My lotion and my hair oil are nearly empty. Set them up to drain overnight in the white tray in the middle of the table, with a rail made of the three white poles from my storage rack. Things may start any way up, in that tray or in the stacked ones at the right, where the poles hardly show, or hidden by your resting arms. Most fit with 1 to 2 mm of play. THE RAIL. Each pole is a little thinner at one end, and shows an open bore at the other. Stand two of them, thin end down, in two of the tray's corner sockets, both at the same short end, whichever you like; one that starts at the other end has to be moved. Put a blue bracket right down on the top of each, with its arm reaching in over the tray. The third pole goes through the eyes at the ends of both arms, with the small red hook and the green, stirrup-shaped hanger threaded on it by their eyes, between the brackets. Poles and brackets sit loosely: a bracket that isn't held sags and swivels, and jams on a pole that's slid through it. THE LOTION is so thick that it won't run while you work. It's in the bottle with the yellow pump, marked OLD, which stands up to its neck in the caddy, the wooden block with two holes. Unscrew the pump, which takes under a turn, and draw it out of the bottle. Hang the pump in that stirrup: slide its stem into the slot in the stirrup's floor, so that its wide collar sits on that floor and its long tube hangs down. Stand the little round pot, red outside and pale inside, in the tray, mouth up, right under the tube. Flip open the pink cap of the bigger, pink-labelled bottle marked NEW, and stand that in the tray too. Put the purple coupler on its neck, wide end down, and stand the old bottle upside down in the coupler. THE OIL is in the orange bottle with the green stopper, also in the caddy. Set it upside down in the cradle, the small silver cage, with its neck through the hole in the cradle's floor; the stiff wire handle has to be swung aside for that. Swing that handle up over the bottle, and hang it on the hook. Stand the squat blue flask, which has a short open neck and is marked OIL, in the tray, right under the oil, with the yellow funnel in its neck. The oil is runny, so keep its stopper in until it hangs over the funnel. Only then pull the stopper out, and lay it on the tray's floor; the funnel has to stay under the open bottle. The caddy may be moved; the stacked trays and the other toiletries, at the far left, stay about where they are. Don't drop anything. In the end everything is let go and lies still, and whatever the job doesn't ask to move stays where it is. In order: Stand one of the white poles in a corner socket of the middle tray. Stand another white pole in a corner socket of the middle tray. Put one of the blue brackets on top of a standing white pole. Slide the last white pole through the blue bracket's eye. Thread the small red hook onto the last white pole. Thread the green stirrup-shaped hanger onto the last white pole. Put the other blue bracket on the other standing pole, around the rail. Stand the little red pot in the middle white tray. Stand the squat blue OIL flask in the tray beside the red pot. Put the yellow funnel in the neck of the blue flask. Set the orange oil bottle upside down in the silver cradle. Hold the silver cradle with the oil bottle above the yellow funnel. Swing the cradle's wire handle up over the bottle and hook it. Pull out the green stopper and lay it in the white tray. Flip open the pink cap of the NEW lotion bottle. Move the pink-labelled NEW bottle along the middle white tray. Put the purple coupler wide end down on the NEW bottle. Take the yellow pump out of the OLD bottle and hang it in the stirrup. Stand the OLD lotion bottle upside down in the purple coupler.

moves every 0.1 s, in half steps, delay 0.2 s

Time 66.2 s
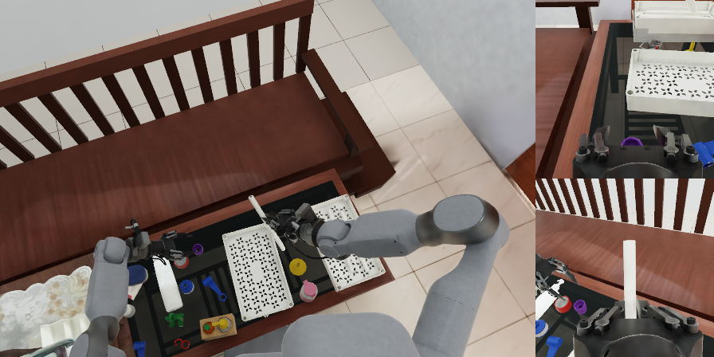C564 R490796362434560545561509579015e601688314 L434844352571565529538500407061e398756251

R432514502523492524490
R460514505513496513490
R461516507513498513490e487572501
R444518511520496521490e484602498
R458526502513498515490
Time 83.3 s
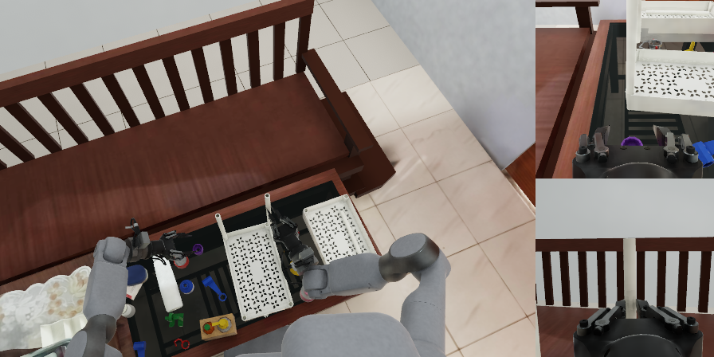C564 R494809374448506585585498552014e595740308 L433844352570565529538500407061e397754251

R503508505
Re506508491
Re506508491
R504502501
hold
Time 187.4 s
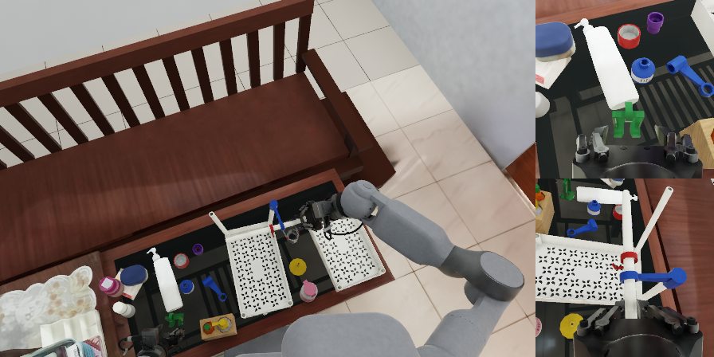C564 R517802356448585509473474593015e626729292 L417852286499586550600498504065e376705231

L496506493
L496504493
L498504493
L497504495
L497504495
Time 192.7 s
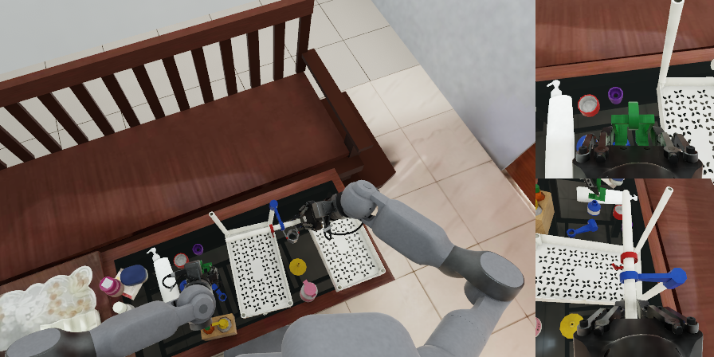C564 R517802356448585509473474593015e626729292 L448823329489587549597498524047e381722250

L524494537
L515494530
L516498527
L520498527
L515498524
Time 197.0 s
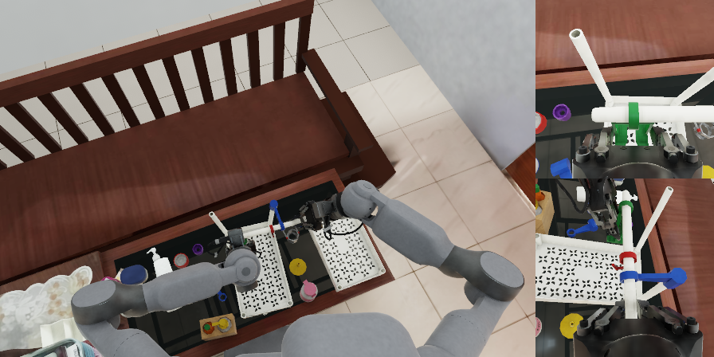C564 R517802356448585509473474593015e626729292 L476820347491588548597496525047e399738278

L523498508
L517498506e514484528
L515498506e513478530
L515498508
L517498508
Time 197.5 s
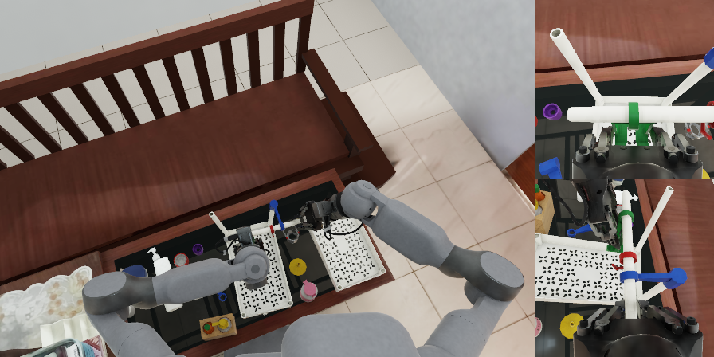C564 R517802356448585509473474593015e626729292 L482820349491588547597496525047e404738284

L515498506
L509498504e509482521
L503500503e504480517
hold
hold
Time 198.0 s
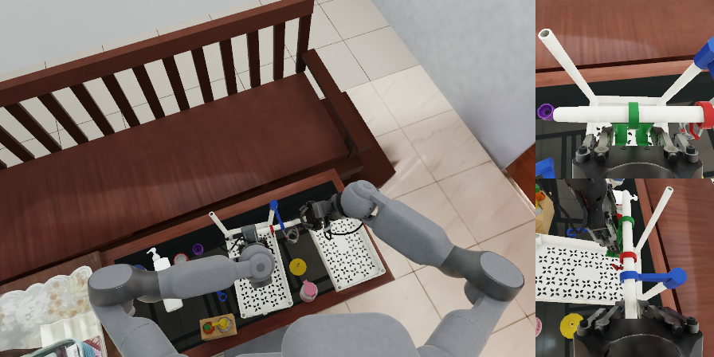C564 R517802356448585509473474593015e626729292 L485820350491588547597496526047e406736287

hold
hold
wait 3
L500500500500498500518
L500500500500498500518
L500500500500500500515
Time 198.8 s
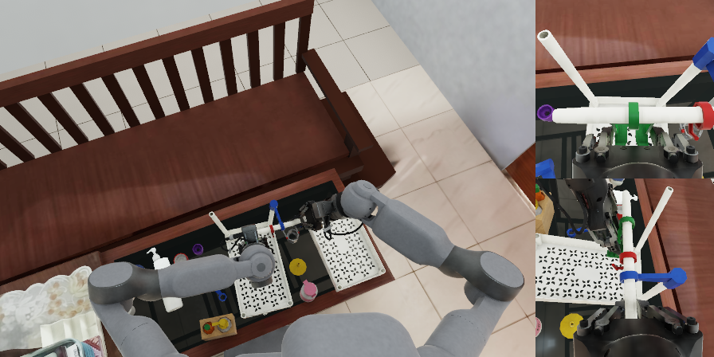C564 R517802356448585509473474593015e626729292 L485820350491587548597496526048e406735288

L498500500500500500505
hold
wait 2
L500484492
L502468482
L510450476
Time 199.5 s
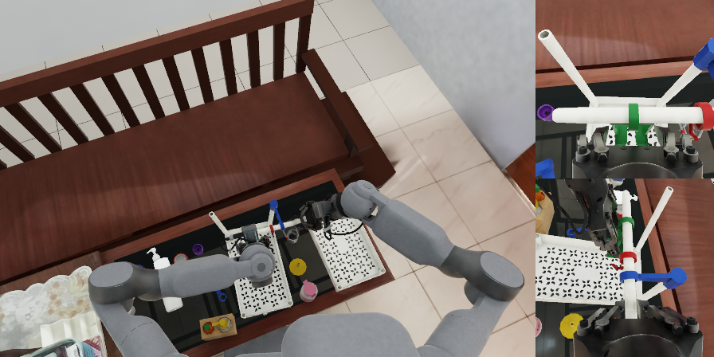C564 R517802356448585509473474593015e626729292 L485820349490588547596497526064e406735288

L511442472e494458517
L498470458507512498476e471456493
L478502447515522499476
L469526433510520500484
L474528430508520500500
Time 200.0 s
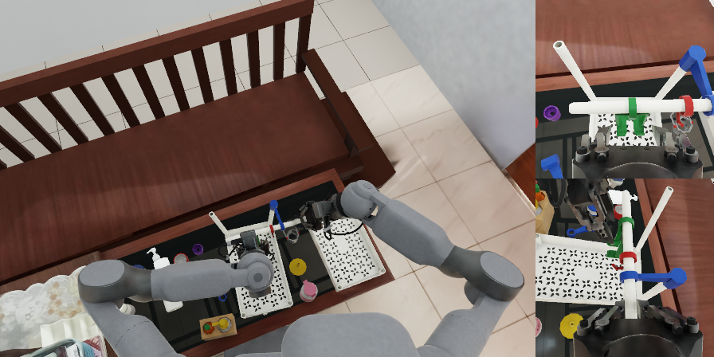C564 R517802356448585509473474593015e626729292 L485810343494585552598495521051e402728287

L473526432511522498500
L471526431509520498500
L470526429510520500500
L469524431513522499500
L469526431506518499500
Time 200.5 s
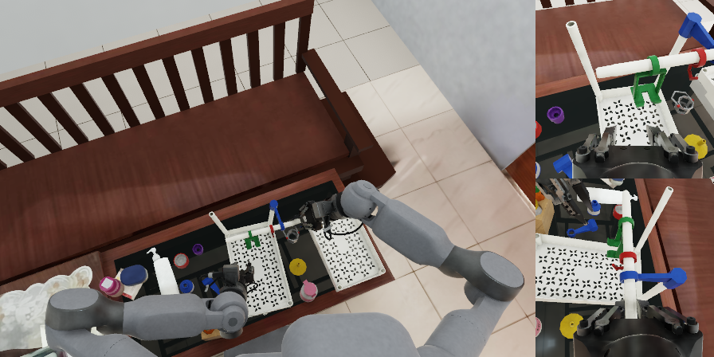C564 R517802356448585509473474593015e626729292 L478815329505578563600493501041e388724270

L454514446506518499500
L444498458511522498500
L444500470508512502500
L446492485506508501500
L443478497508512500500
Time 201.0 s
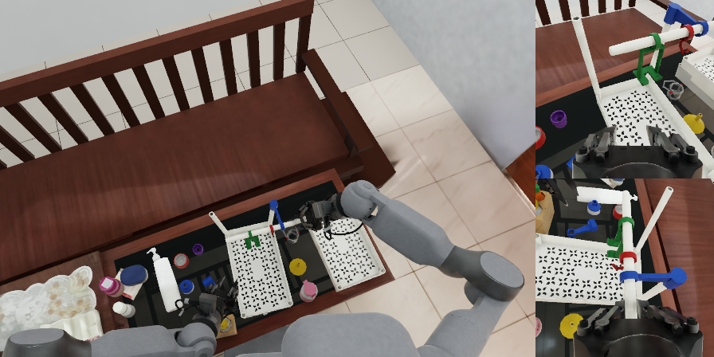C564 R517802356448585509473474593015e626729292 L467817316519570568598493480041e378712246

L421474502508510502500
L450484502504506501500
L449482506506506501500
L447472506508512500500
L420472507510510502500
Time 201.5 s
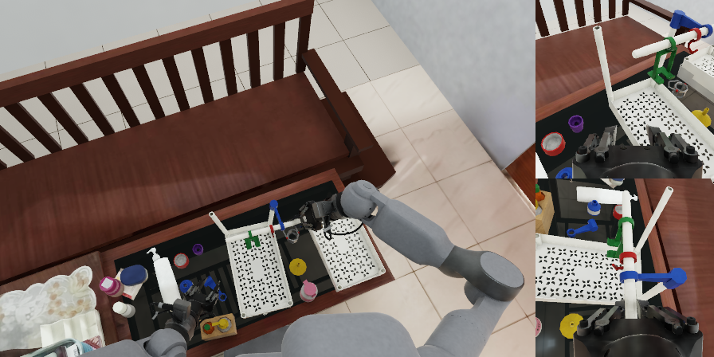C564 R517802356448585509473474593015e626729292 L457812315526567570595493471041e376700228

L449482506507504504500
L449482508507504504500
L450470504509512498500
L420468507510510500500
L447482508505506503500
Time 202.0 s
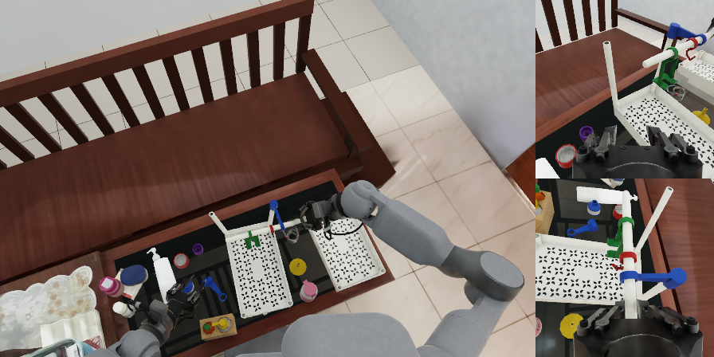C564 R517802356448585509473474593015e626729292 L445806315534562571592494461041e379692214

L449482508505506503500
L446472503508512500500
L420470507510512502500e511478480
L449482506508506502500e505486495
L454492510504510507500
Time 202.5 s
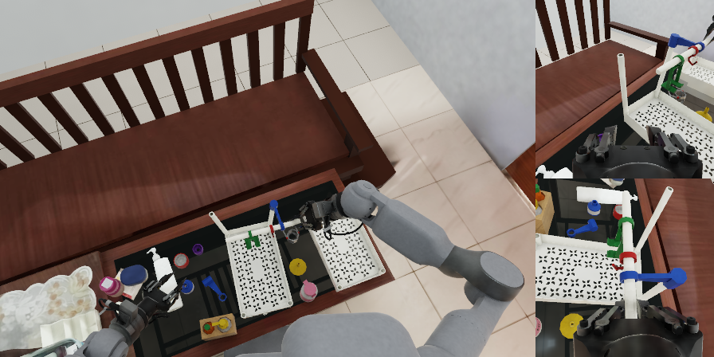C564 R517802356448585509473474593015e626729292 L430798315542557571587497451041e382686204

L457492508503518511500
L454498522503520521500
L472508524502520525500
L491512529502522525500
L497518528500522527500
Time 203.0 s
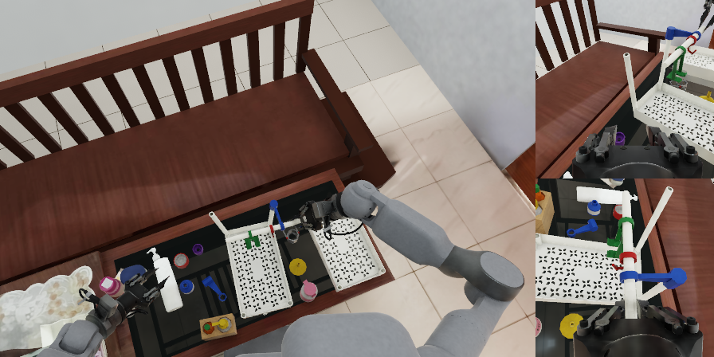C564 R517802356448585509473474593015e626729292 L421798317544560567580508440041e382686204

L503520530499522529500
L505520530499524529500
L507518531497524528500
L507520531499522529500
L507520531499522529500
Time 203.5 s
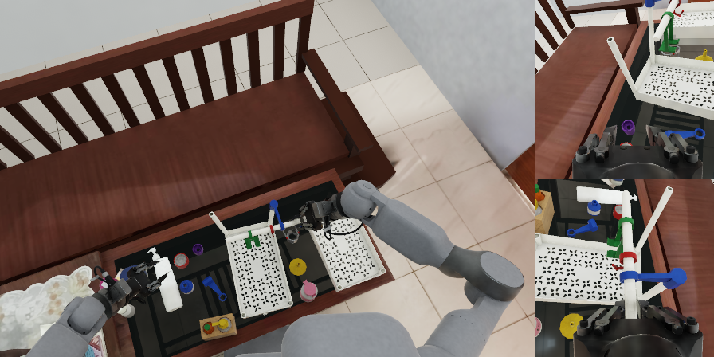C564 R517802356448585509473474593015e626729292 L420804323540572556561525425041e379690211

L509520529497524528500
L511518531499524529500
L509520531499522529500
L510522527497522528500
L511520530499524529500
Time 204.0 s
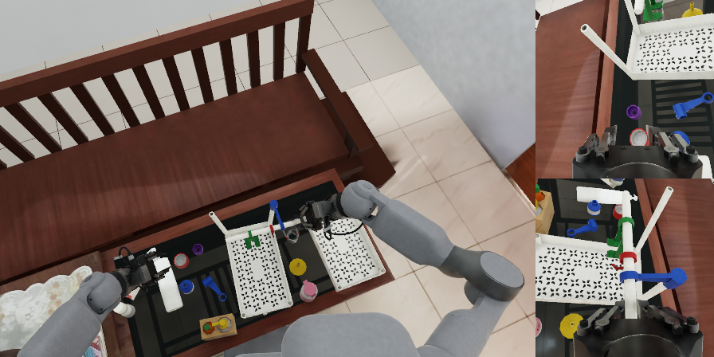C564 R517802356448585509473474593015e626729292 L420812329527584546533537413041e377697222

L511520530499524529500
L509520529497522528500
L509520529498522526500
L509522531500522527500
L507524529497522528500
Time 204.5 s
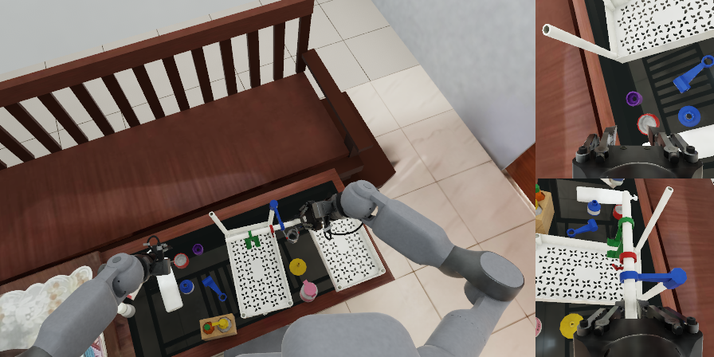C564 R517802356448585509473474593015e626729292 L421818335514590540506540409041e376703233

L508524527497524530500
L508524527497524528500
L511526523497522528500
L512528517497522528500e514536551
L518530511497522528500e515536547
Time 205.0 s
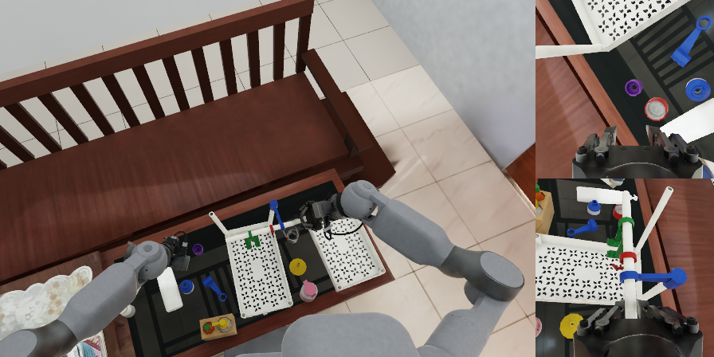C564 R517802356448585509473474593015e626729292 L421824341497593537476536410041e378710247

L527538492498520526500
L538544478496520524500
L547548458495516519500
L551544453496514516500
L550544446495514513500
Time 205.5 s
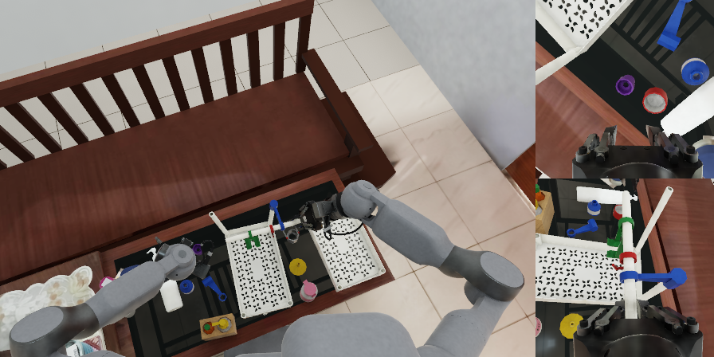C564 R517802356448585509473474593015e626729292 L425833341480590538453525416041e382718259

L533528465496508507500e511532507
L533528465498508508500e513540505
L539534460499510512500
L554544445495514513500
L535528465496510507500
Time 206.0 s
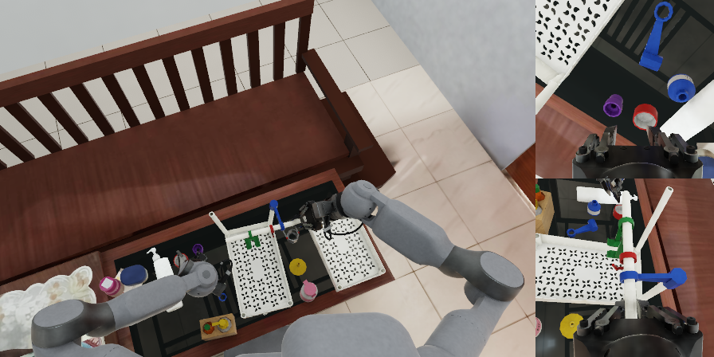C564 R517802356448585509473474593015e626729292 L434842331472588539442517420041e387727264

L533528467498508508500e517548496
L534532461499510512500e526572486
L548544446495510511500
L531530464496506507500
L527524474499506506500
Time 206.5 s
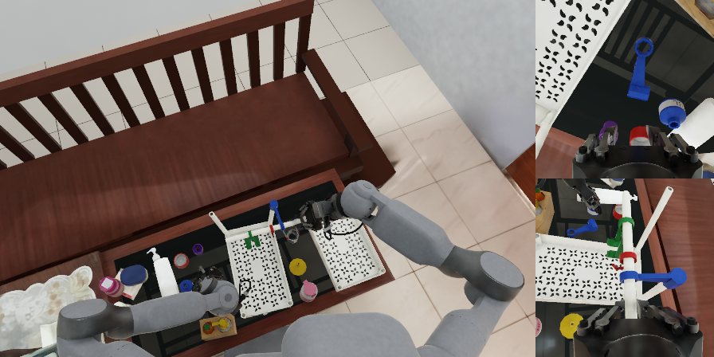C564 R517802356448585509473474593015e626729292 L442849321466585541433509426041e393739266

L518522478500506508500e519544482
L523524473497504505500e520546478
L518518478497504503500
L514514483499504504500
L512512486
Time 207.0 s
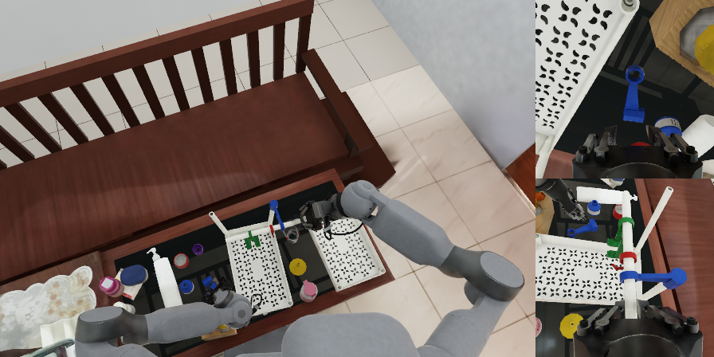C564 R517802356448585509473474593015e626729292 L447854316464583541430505429041e397748264

L511512488499502504500e512534468
L509510490e510538457
L511514482498500501500
L509510488499502504500
L508506494e507518481
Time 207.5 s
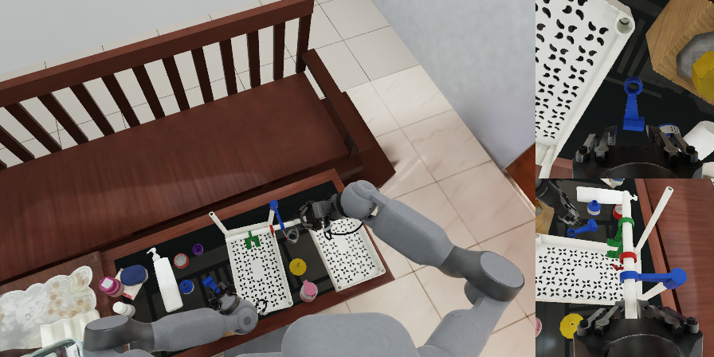C564 R517802356448585509473474593015e626729292 L449856313462582542428503430041e400755260

L503504495e503514480
L501504496
hold
hold
hold
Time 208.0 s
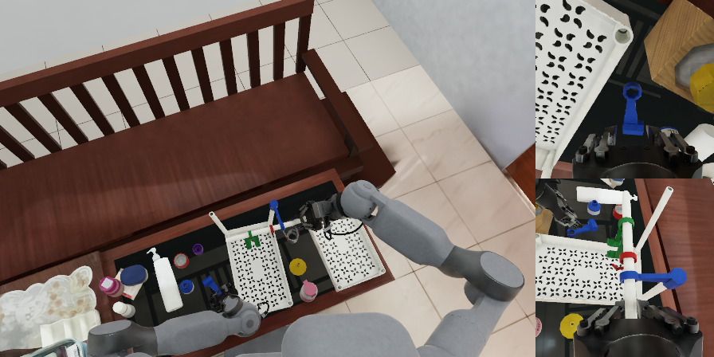C564 R517802356448585509473474593015e626729292 L451857312461582542428501431041e402758256

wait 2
L492518508
L484532515
L481530512e503516472
L486524509e505520464
L490524506
L490520508
L492516508
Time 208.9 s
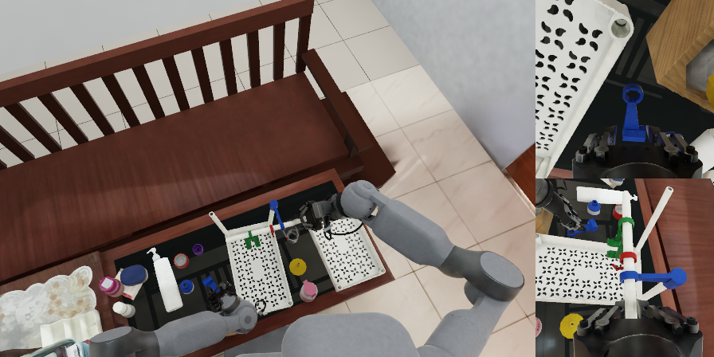C564 R517802356448585509473474593015e626729292 L448863315461582542427501431041e403760253

L495514505e505514472
L495512505e506516466
L494514501
L492512506
L495510505
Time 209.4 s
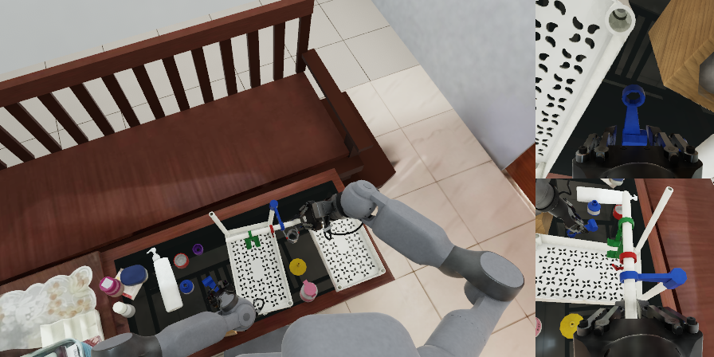C564 R517802356448585509473474593015e626729292 L446867317461582542428501431041e404763249

L498506501498502500460e504508484
L500502500498502500460e502506484
L500500498500498498472
L502500499500500498479
L502500499500500500479
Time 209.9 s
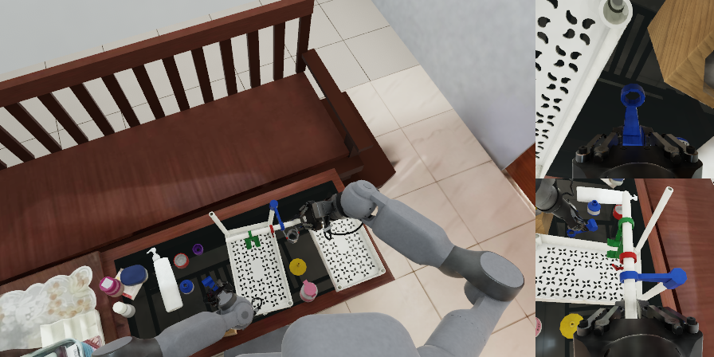C564 R517802356448585509473474593015e626729292 L445868318461582542427501432022e405764247

L502500499500500500479
hold
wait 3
L502472500
L500444500
L499456506
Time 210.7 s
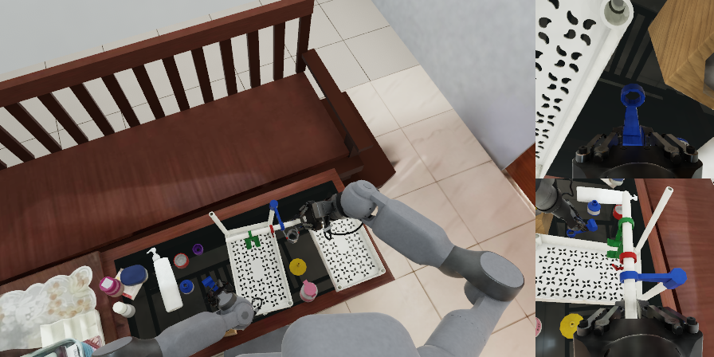C564 R517802356448585509473474593015e626729292 L445867317461582542427501431022e404764247

L500482510
L497496503
L497496503
L497496503
L497498503
L497498503
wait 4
L490476516506504485490
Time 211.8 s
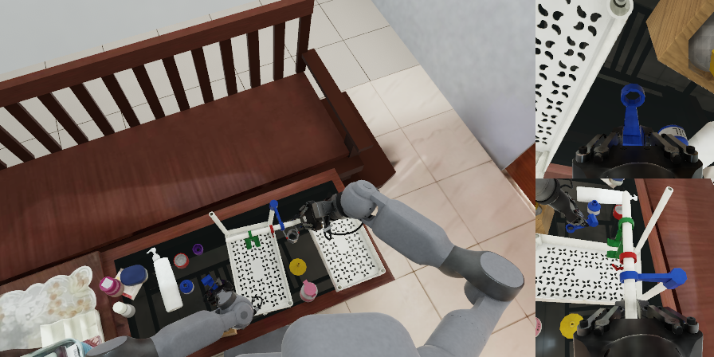C564 R517802356448585509473474593015e626729292 L445861318462582542427501431022e401760246

L480454532509506471490
L464440537511506470490
L475440535514508468490
L474440531512508468490
L474442533512506468490
L471440536512506468490
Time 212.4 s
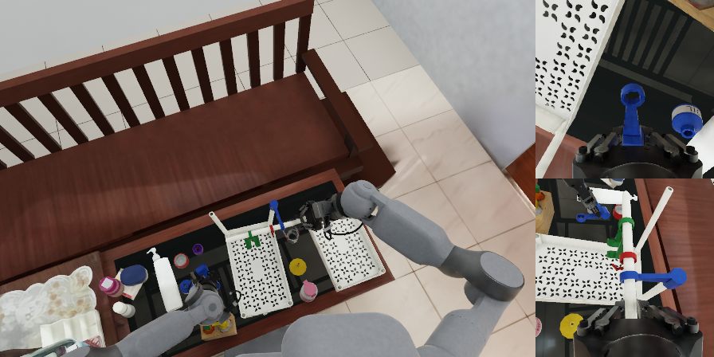C564 R517802356448585509473474593015e626729292 L441849327490585552427529438022e387741238

L471444534512508468490
L467442535512506468490
L463448532511506470490
L460448536511506470490
L461450534511506470490
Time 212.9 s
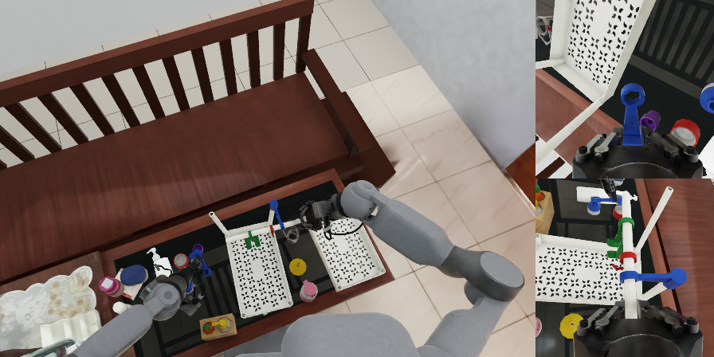C564 R517802356448585509473474593015e626729292 L438833337521576561437558449022e378721232

L460448538511504470490
L460450536509504469490
L464450537511506470490
L468450540513504470490
L478452538513502470490
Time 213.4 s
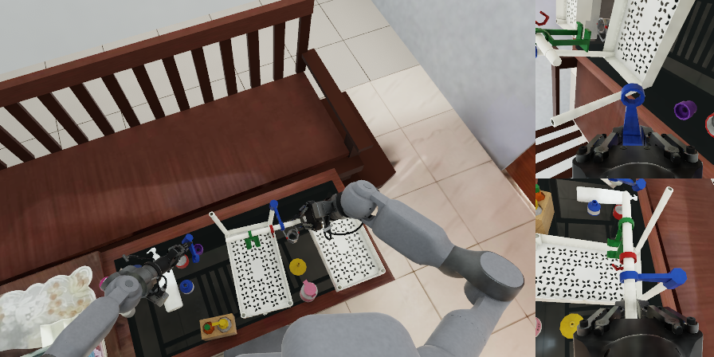C564 R517802356448585509473474593015e626729292 L433819345545561565453578459022e377713230

L491454537514504468490
L502458535514504468490
L508460535516502469490
L524462530516500467490
L532468528516500469490
